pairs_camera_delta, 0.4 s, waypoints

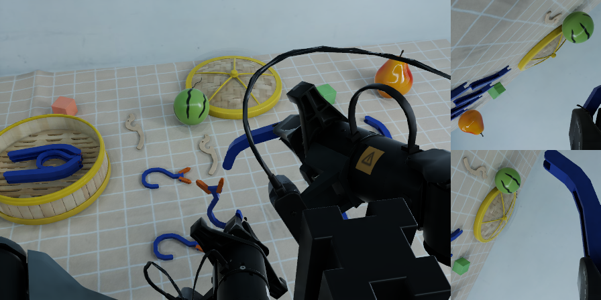R 70 -21 501, -43 -29 86, -49 -72 -49, 11. L 15 107 627, -3 -40 92, -74 -61 -29, 9. Camera 647, 0 -71 -71

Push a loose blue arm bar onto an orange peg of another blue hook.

R: position x=-2 y=+3 z=+3 rotation rx=-0.3 ry=+0.0 rz=+0.1 grip=-11 | L: position x=-1 y=-2 z=-1 rotation rx=+1.3 ry=-0.9 rz=+0.7 grip=-9
